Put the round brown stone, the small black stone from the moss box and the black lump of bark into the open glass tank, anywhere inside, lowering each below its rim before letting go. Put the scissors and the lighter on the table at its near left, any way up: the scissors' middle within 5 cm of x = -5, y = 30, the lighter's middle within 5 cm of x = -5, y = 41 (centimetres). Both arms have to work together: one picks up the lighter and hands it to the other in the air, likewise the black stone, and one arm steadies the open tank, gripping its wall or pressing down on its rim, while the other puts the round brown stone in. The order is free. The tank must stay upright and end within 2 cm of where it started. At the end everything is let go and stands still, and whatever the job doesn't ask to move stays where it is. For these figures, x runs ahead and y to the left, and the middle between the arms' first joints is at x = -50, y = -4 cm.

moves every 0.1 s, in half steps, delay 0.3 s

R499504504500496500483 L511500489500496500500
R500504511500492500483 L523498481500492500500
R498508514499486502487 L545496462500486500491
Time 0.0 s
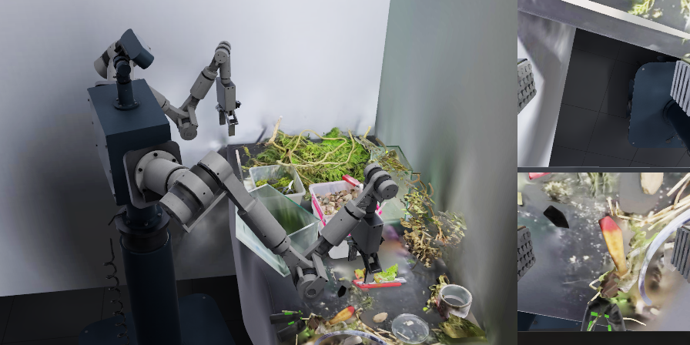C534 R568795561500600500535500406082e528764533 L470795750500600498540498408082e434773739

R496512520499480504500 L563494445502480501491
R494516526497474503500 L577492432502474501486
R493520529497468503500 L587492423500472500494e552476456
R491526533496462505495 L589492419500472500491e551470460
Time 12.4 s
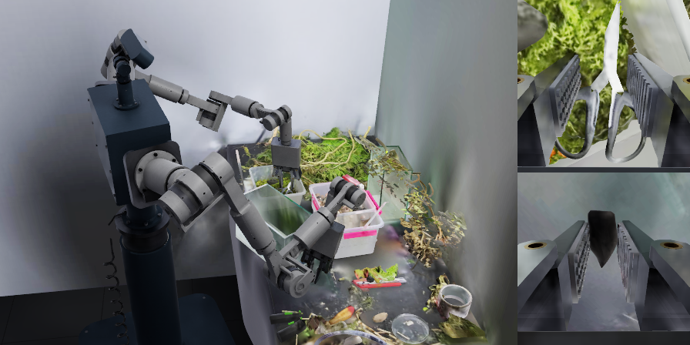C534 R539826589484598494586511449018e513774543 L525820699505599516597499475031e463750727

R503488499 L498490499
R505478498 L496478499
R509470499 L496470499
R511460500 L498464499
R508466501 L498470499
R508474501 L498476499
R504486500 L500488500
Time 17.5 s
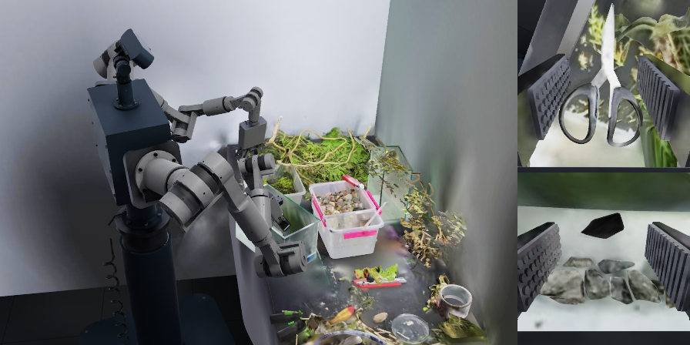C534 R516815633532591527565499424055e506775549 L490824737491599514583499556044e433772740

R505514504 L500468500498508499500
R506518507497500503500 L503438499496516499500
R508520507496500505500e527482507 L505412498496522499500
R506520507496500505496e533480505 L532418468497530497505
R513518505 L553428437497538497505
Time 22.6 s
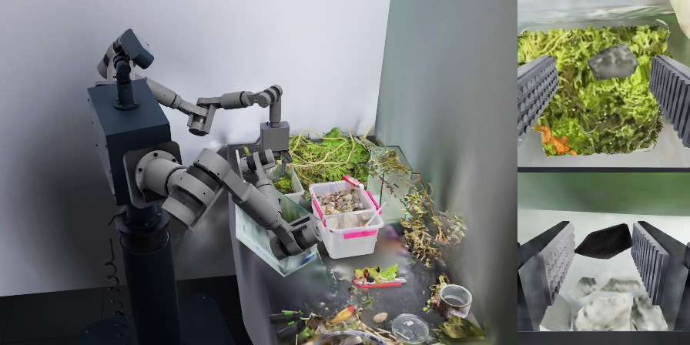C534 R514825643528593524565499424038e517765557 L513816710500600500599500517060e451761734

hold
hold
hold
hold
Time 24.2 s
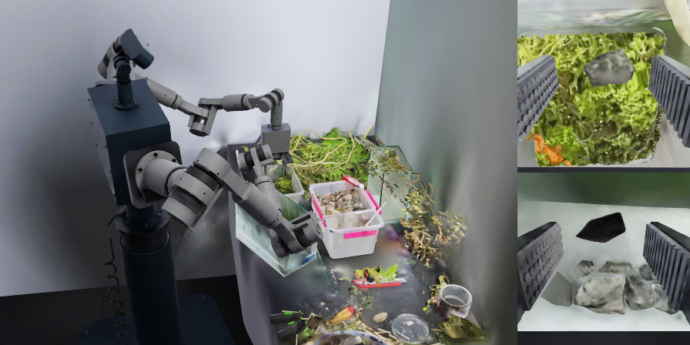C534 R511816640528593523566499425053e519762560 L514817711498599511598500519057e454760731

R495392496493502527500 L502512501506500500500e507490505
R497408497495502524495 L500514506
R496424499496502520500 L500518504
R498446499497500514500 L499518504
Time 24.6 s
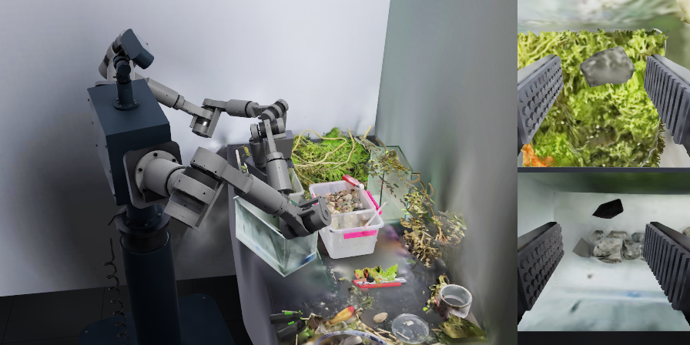C534 R507794637508598517564508424049e524753567 L515819711496598521598500520054e457758727

R498466499499500508500 L498516506
R500484500 L499510502
hold
Le503494508
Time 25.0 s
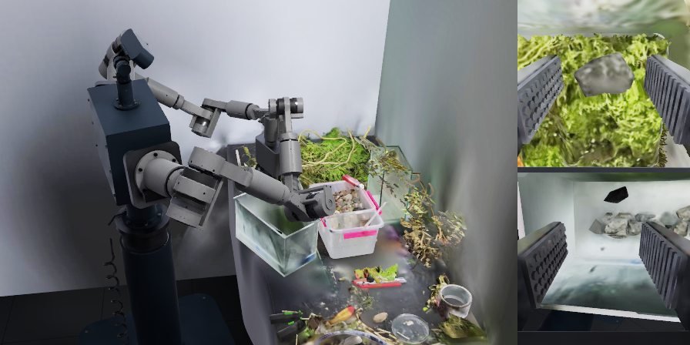C534 R507782636497599514563513423048e526747572 L515822711496598521598500520054e457758728

Le503494508
hold
hold
hold
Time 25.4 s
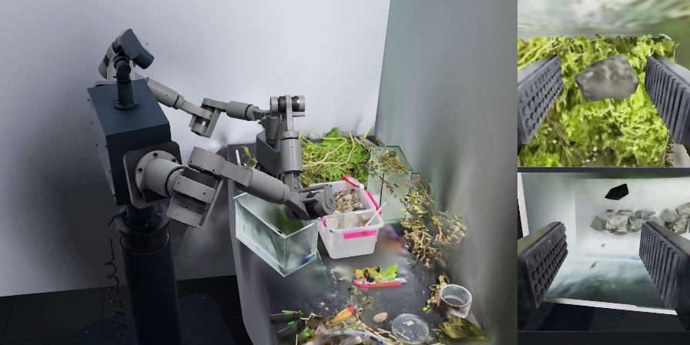C534 R507781637497599514562513423048e526746572 L514823711495598521598500520054e456758728

hold
L500500500500500500485
L500500500500500500485
L500500500500500500460
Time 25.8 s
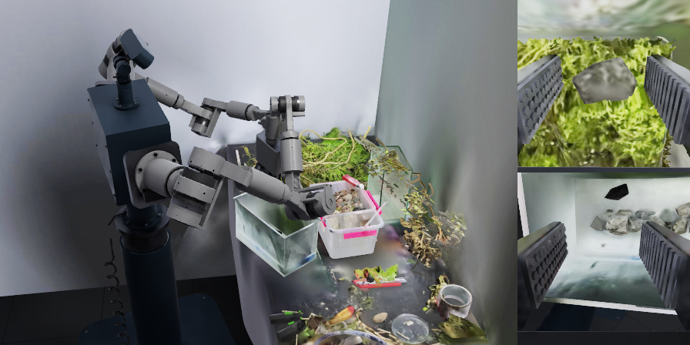C534 R507781637497599514562513423048e526746572 L515823712495598522598500520054e456758728

L500500500500500500460
L500500500500500500460
L500500500500500500460
hold
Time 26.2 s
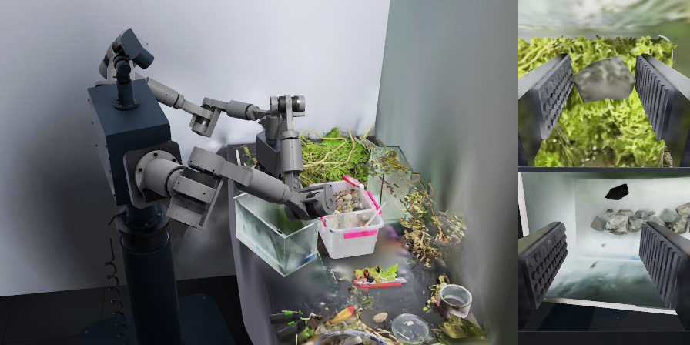C534 R507781637497599514562513423048e526746572 L515823711496598522598500520041e457757728

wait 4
R503496503501502503500 L501482498
R507492509505504504500 L501466498
R515488517510508506500 L502434490
R522484522514512508500 L503408482
R527478528519516512500 L516408461481502494490
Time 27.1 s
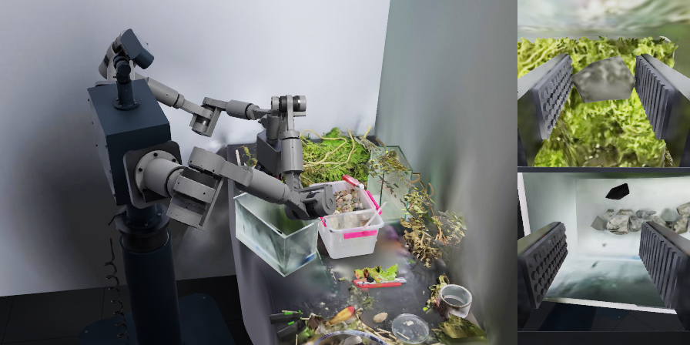C534 R508780638496599516561515422048e527746572 L515820711495598522598500520041e458756729

R533472537524518514500 L522418446461500491490
R538470539526520517500e509512471 L523426436451498489490
R540468540526520517500e506514474 L525434432449500488490
R541466542528522516500 L525436428446500489490
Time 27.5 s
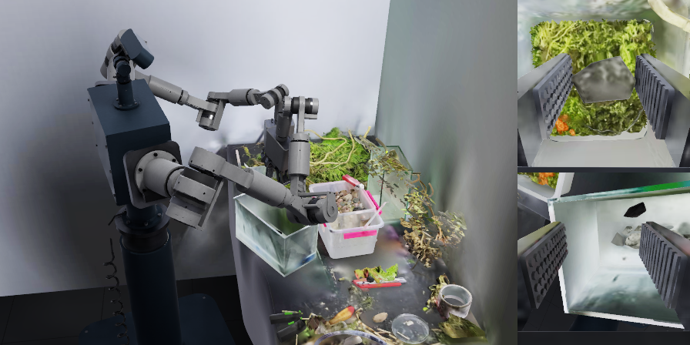C534 R513775645490595531550532420048e528748568 L516801703498600507598500519041e462752730

R539466542527522517500 L524436430448498490490
R536470538524520516495 L524434430448498490490
R535472536523518513495 L525434432449500488490
R527478528519514512500 L520442439454500490490
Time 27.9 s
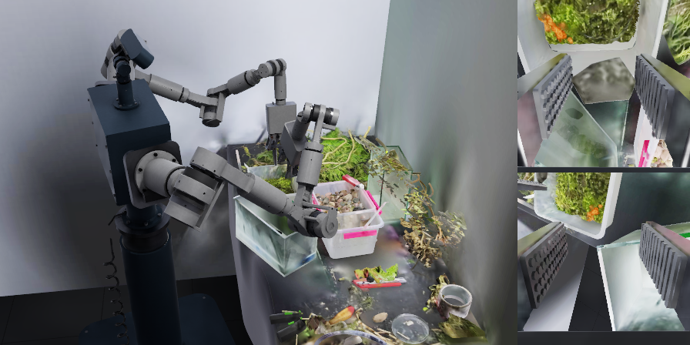C534 R522767654485584552532554422048e528752564 L522787688506595468598500520041e461752733

R522484522515512510500 L518448445458500492490
R514490514510508506500 L513466462470500494490
R509494510507504505500 L507480477482500497490
R505496504 L503490488492500499490e494502510
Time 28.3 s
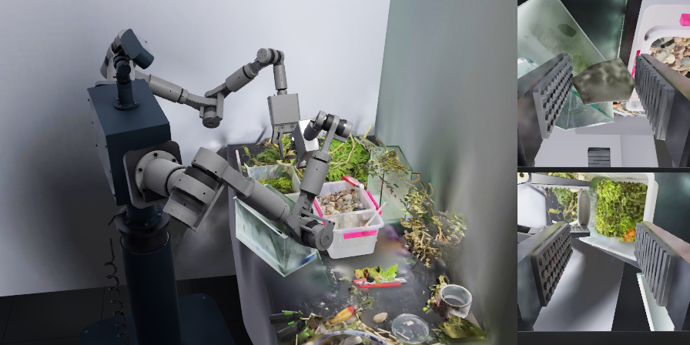C534 R528762661486574566518567428042e526756562 L527773674514577437598499520041e459754733

R500500500 Le497498514
hold
hold
hold
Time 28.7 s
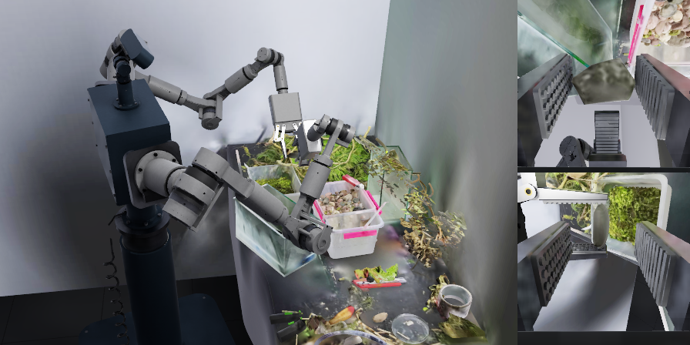C534 R530761662485571568515570430042e525757562 L527770670514571431598500520041e458756733

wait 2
R497510514498502499496
R491518527
R487524532500500500495
R491530533
R491526527
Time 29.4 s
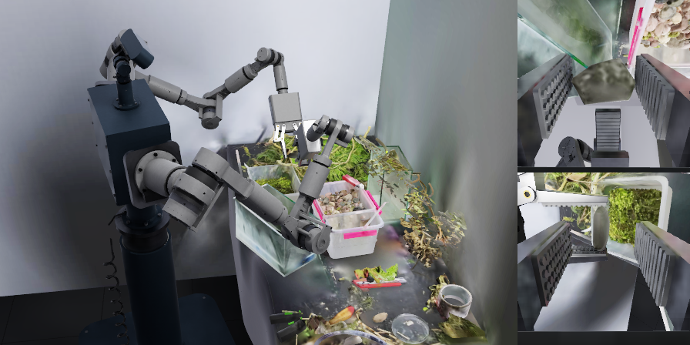C534 R529763665486572568514570430038e523758563 L527771671514571431598500520041e458755733

R494524521
R496514511500500500464e507496492
R497504503500500500464e516494487
R500502500500500500477
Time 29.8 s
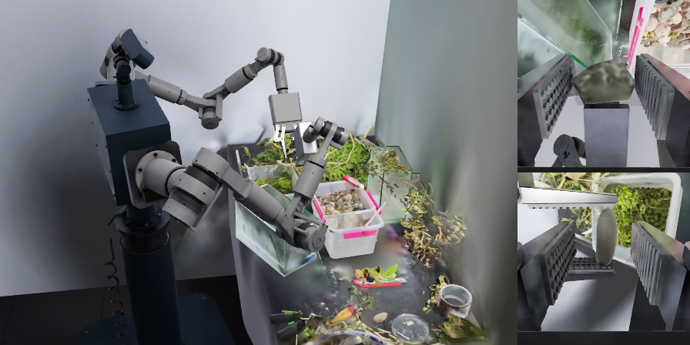C534 R528768671486571569515570430037e521759564 L527771671514571431598500520041e458755733

R502500501500500500487
R502500501500500500487
R500500500500500500487
L500500500500500500520
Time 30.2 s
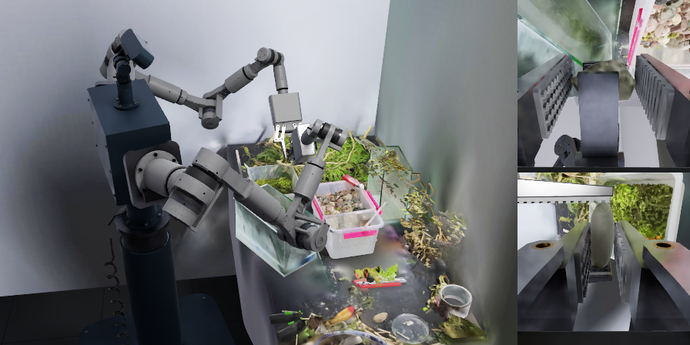C534 R526770671486572568514570430014e522759563 L528771671514571431598500520041e458755733

L500500500500500500520
L497488512500500500519
R500500500500500500489 L495476524500500500509
R498504484494496500489e517488490 L482462534503504499500
R493506469490490498489e525482486 L469450539506508496500
R489512442482482497490 L458470513519526490500
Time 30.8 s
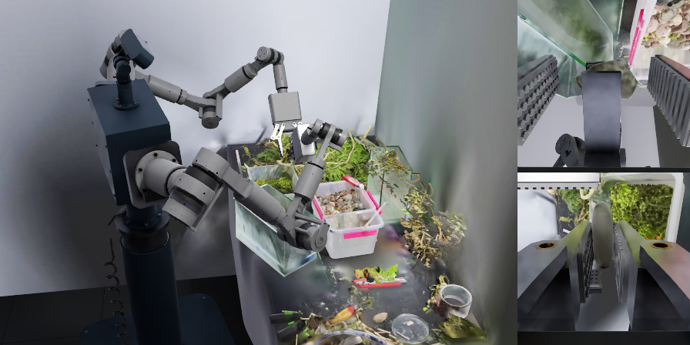C534 R526770672486572568514570430012e523758563 L527769673514571431598500520059e458754735

R481518419475476498490 L451498482533542487500
R482520400468472498490 L446508468533544487500
R479522390467468497490 L447512461530540489500
R479522386465468497490 L447514459530540489500
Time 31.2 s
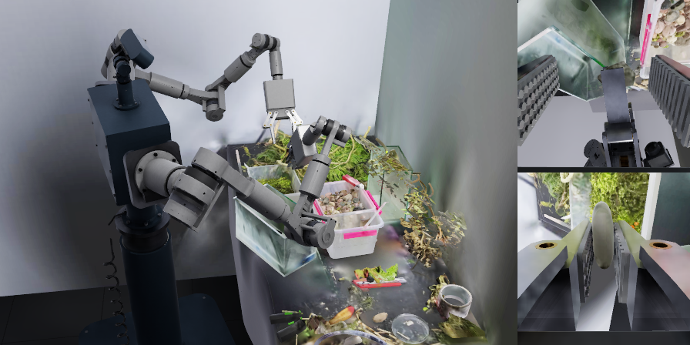C534 R524772660478580556524560424012e528754560 L518763676506579440600493501059e462749736

R477524385464468498490 L447514461530542489500
R473540401467468497490 L447514461530540490500
R471556417469472496490e492508503 L447516459530540489500
R463582453483484500490e471544491 L447516459529542488500e521472463
